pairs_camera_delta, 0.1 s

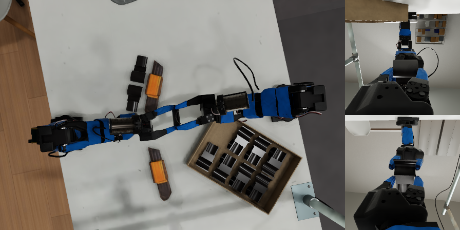R 16 1 560, -100 9 -5, 9 100 -1, 40. L 3 12 584, 99 -11 -2, -11 -99 1, 42. Camera 710, -1 -2 -100

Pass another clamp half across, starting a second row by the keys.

R: grip=-22 | L: position x=+1 y=-2 z=+2 grip=-24
